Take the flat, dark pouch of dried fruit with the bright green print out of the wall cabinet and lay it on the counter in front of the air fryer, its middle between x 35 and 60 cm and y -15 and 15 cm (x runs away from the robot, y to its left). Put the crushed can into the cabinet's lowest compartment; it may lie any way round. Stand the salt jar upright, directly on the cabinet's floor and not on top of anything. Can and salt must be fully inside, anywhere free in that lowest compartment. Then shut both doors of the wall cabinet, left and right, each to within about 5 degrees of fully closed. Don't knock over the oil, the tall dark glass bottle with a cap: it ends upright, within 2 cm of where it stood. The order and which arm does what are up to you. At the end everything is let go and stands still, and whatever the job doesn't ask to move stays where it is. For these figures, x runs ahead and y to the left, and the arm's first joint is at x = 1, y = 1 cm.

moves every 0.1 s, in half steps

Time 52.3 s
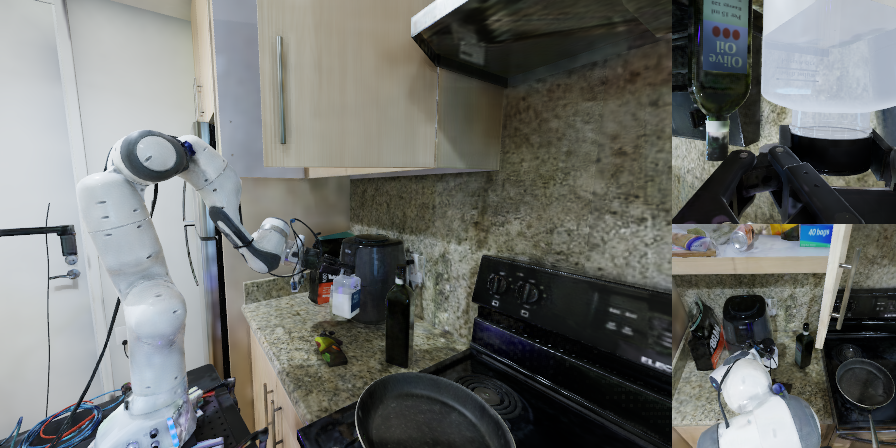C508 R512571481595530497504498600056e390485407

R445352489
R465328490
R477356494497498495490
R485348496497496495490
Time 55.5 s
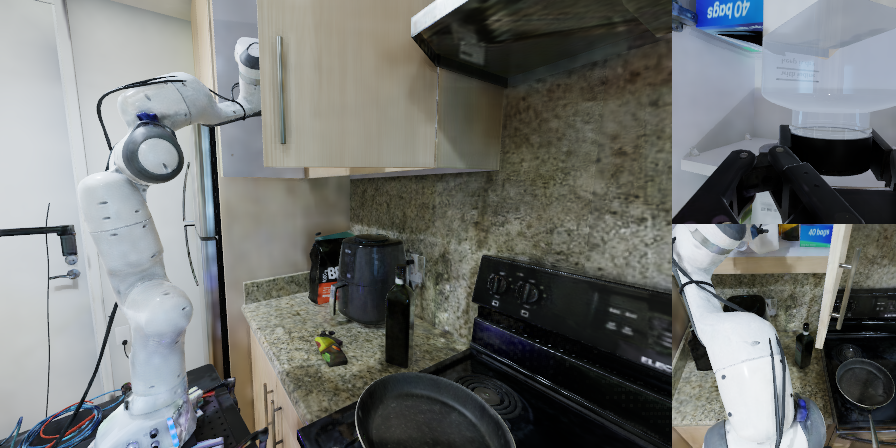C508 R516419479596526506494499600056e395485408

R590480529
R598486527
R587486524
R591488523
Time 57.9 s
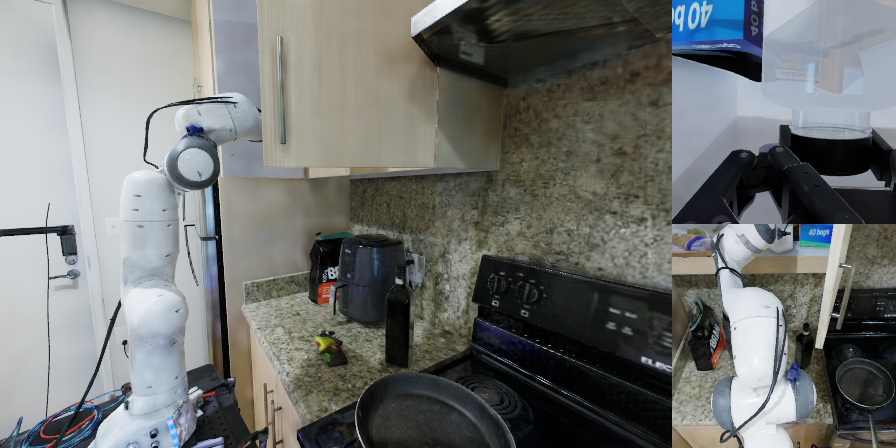C508 R550434484596527507493500600056e412488419

R503506505
R503506503
R503506503
R503506503
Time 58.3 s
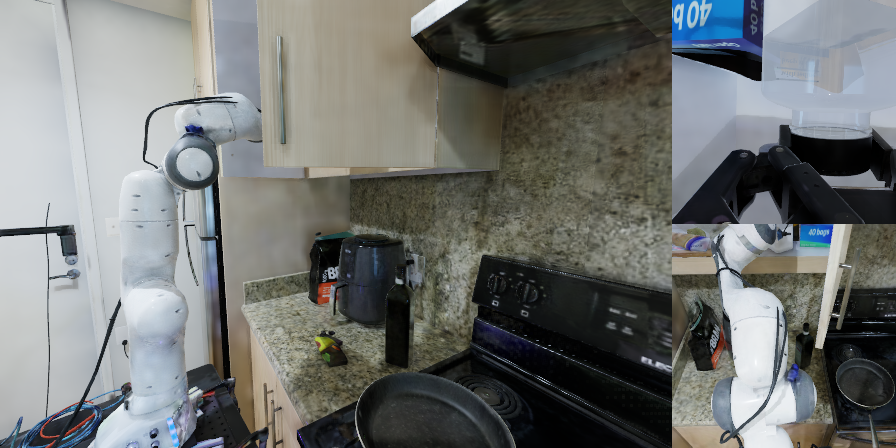C508 R550433484596526508492500600056e412488419

R503506503
R503506503
R503506503
R501506502
R501506502
R501506502
R501506502
R501506502
R501506502
R501506502
R501506502
R501506502
R501506502
R473494501500500500533
R446484500500500500533
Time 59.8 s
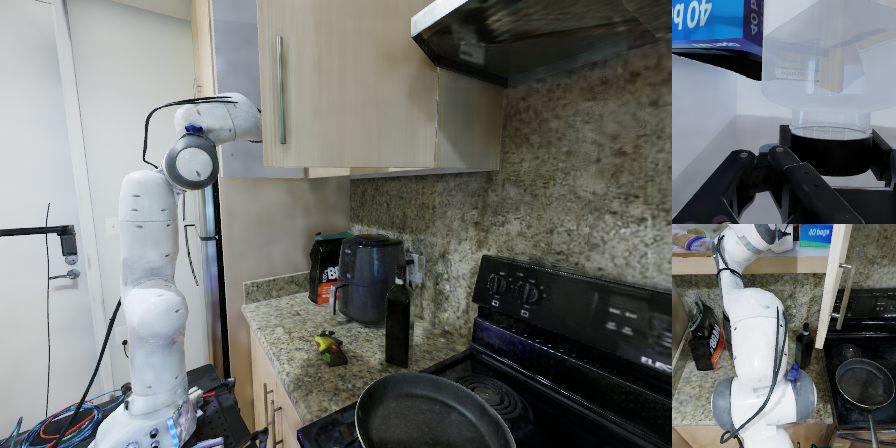C508 R550434484596526507492500600059e411488418

R440482498500500500533
R417472494501500502525
R400468485501502502516
R389466480501502502506
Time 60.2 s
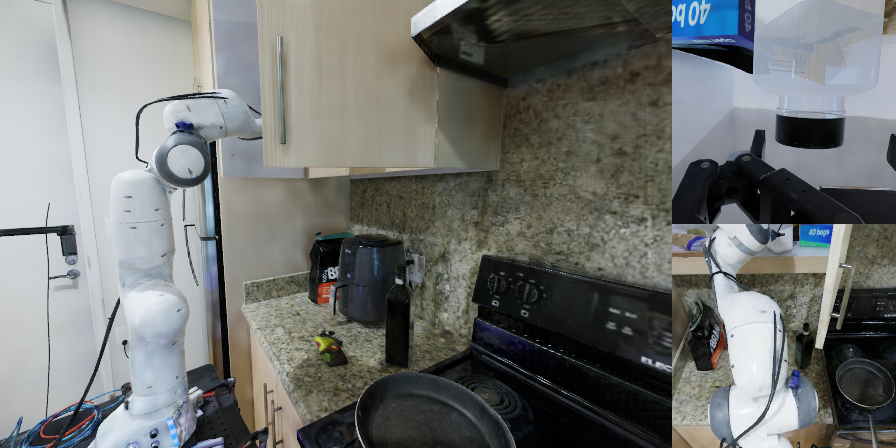C508 R541431485596525509491500600088e406487416

R406474478
R405482476
R403488475
R394490477
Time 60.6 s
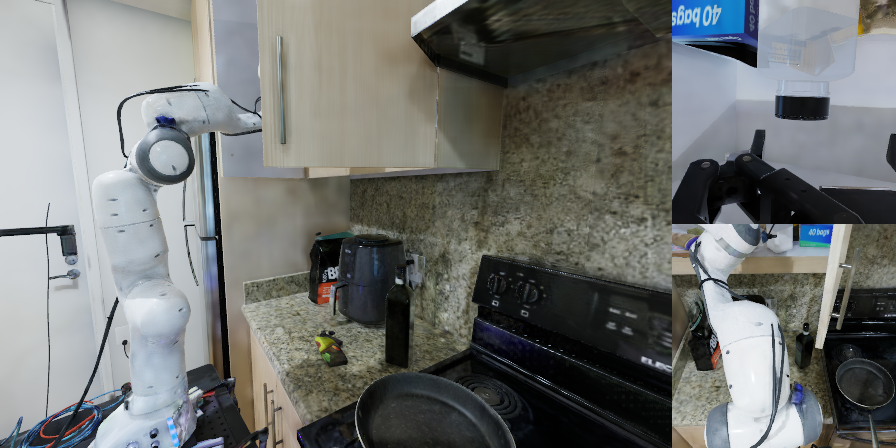C508 R529428485596525509491500600088e399485410

R409492477
R406498478
R404504478501504504500
R396510480
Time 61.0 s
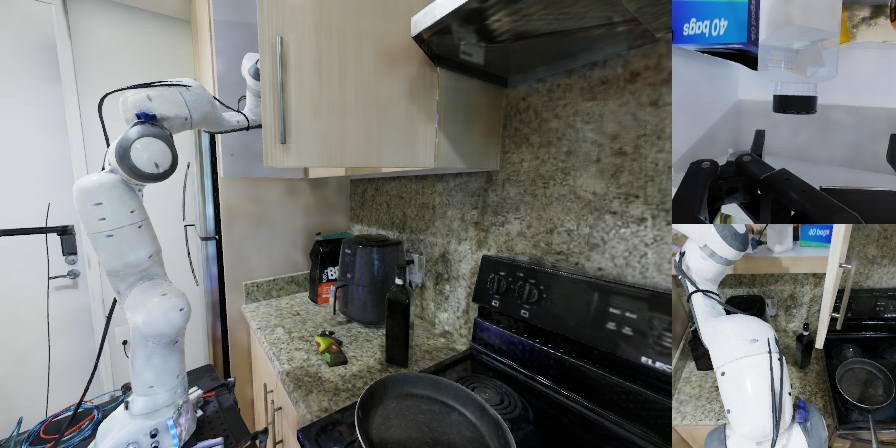C508 R516428485596526509491500600088e391485405

R412506480
R412514480499502504500
R412520480499500504500
R405528482500500506500
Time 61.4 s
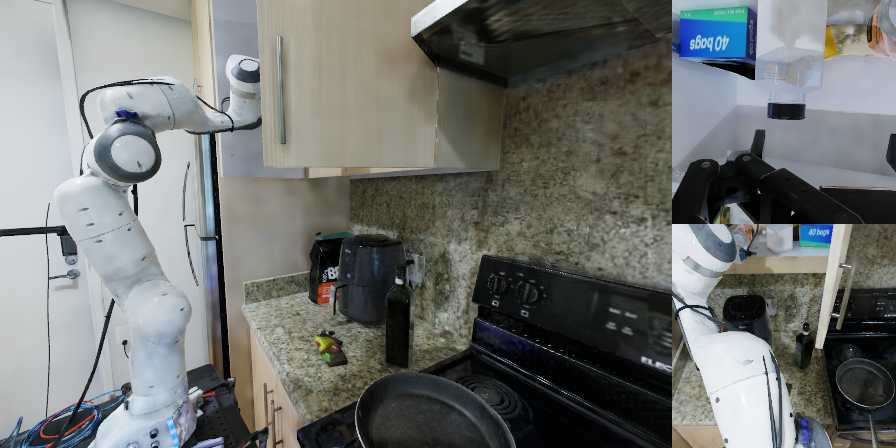C508 R504431485596527510489501599088e385485400

R418522482
R415524483501502504500
R413526484501500504500
R406530487500500506500
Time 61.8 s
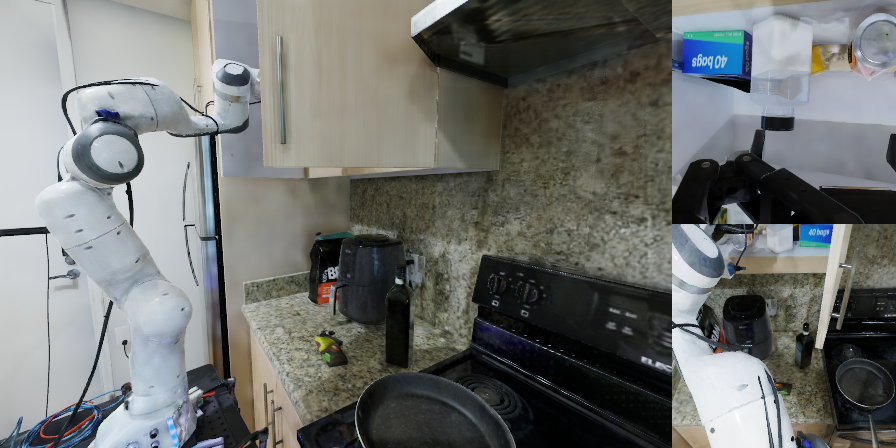C508 R493436486595529512488501599088e378486394

R421522485
R417524484500500506500
R415526485500500506500
R408530487500500506500
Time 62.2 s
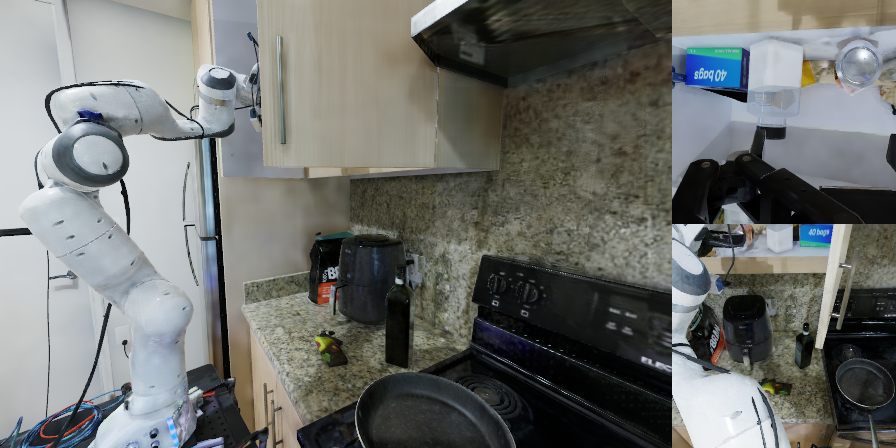C508 R482441487595530512487502599088e373488390

R423524487502500507500
R418526488502498509500
R416528487502498509500
R407532491501498511500
